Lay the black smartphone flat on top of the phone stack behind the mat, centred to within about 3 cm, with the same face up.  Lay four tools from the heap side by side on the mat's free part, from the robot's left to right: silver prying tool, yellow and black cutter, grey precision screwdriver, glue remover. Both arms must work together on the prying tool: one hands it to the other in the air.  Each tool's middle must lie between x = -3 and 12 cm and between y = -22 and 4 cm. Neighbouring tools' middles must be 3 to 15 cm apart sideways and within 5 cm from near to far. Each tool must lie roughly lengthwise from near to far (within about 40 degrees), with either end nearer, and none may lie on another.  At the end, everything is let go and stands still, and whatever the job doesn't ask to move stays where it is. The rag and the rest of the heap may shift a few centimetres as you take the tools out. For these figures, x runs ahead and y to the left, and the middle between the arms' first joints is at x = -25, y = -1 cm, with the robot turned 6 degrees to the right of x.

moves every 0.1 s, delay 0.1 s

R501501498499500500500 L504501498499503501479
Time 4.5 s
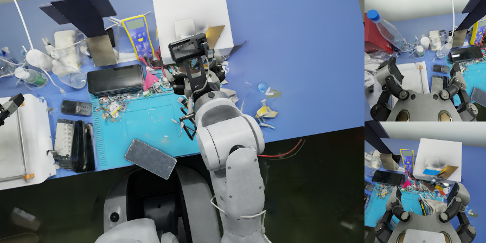C587 R507628293474557578595500532121e541624174 L391626272498560580600500503121e400620149

R503503495498500499500 L508503496499505502479
R506505490495499498500 L516506492498510504487
R508507486493499497500 L523508489497514505500
R510507486493499496500 L526509487496516506500
R510509484493499497500 L527510486495517507500
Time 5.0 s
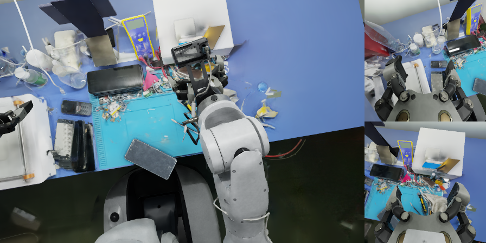C587 R509630289475563573595500532121e542624173 L397629269506562578599505489100e397619147

R510509484493499497500 L528510486495517507500
R510509483492499496500e517496500 L528509486496517507500
R510508484492498496500e520495502 L528510486496517507500
R511508484493498496500 L527510486496517507500
R511509484493499496500 L527509486496517506500
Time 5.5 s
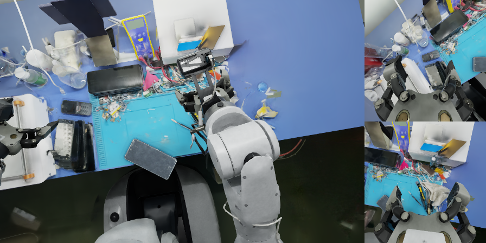C587 R514636279477575562594500535121e549622173 L412634260522571567588516455100e390617146

R510509484492499496500e522493502 L528509486496517506500
R510508484492499496500e528490504 L528509487496517507500e480495509
R512509484493498495500 L528509487496517507500e478494513
R510510483492498496500 L526510487496517507500
R510509483492499496500e529486504 L527510486496518507500
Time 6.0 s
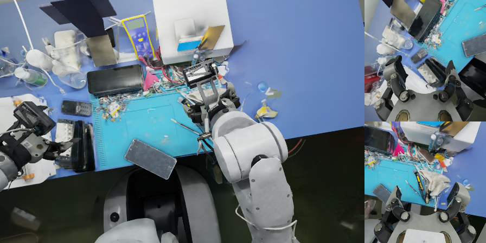C587 R519641271481585549593500537121e558618173 L427639252532578553568521429100e382615150

R510508485493499496500e541478508 L527510486496517507500
R513510484492497495500 L527510487496517507500e484494523
R512510484492498495500 L528510487496517506500e481492527
R512510485493499495500e530477508 L525510487496517508500
R509507489495498496500 L526510487496518507500
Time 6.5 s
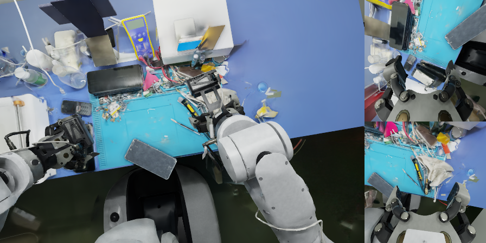C587 R523645262484592536592501538121e572610176 L440645245536586536540521411100e377613160

R508505493496499497500 L528509488496518506500e494493532
R503503496e516484506 L528509487496517507500e493490536
R501501499e518482507 L524509488496517508500
R503500501 L526509487496517507500
L528509488496517506500e504489538
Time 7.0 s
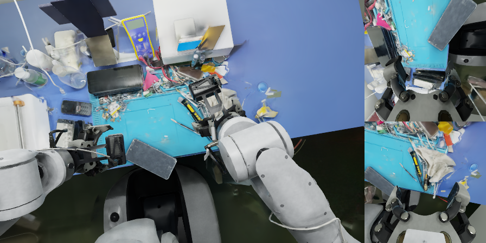C587 R525647259487594531592500539121e581602179 L454650237533593518507517402100e377610176

Re513484506 L528510487496518507500e502483544
Re517479508 L526509489497518508500
R504500500 L525508489497517507500
L522508490497514506500
Re514480508 L515506493498510504500
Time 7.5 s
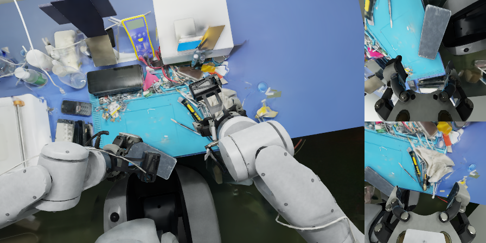C587 R525647260487594531592499540121e584597181 L467654230525597502476508403100e382604194

Re517475510 L513505495499509503500e508485523
R504500501 L511504495499508503500e508483524
L509503497499507504500
Re511481508 L508503497499505503500
Re512477509 L507503497499504502500e505485517
